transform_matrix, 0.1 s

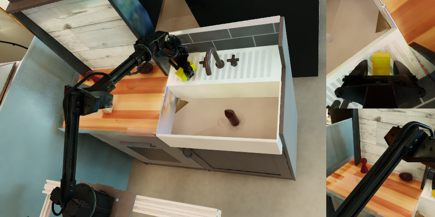R 443 -128 113, 1 -1 -100, 55 84 0, 49. Camera 21 -500 792, 34 49 -80, 23 -87 -43
matrix: -0.837 0.548 0.007 0.443 0.548 0.837 -0.005 -0.128 -0.008 -0.001 -1.000 0.113; gripper: 0.049

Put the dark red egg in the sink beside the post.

matrix: -0.813 0.581 0.035 0.427 0.582 0.813 0.002 -0.127 -0.027 0.022 -0.999 0.145; gripper: 0.056
